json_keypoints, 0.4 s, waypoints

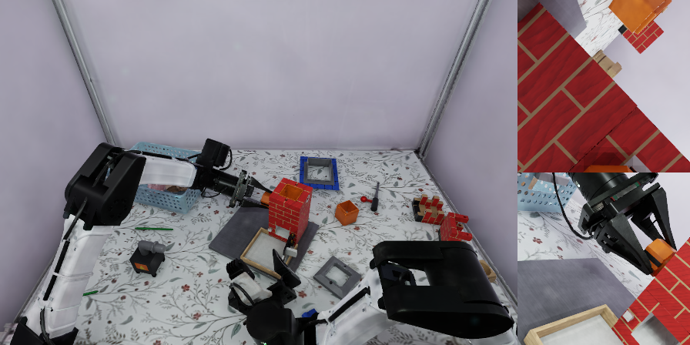R 191 26 98, 97 21 -7, 22 -81 55, 93. L 393 7 104, -21 -94 -27, 63 -34 70, 39. Camera -184 17 678, 77 1 -64, 1 -100 -1
{"right": {"points": [74.6, 0.7, 106.5, 179.3, 71.8, 67.4, 203.7, -19.1, 129.1]}, "left": {"points": [418.7, 119.4, 136.5, 412.0, -3.4, 124.5, 374.9, 16.7, 83.5]}}

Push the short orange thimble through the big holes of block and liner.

{"right": {"points": [74.6, 0.7, 106.4, 179.2, 72.2, 66.9, 203.8, -19.6, 129.3]}, "left": {"points": [413.5, 108.6, 138.4, 402.8, -12.0, 121.5, 373.8, 4.2, 88.7]}}
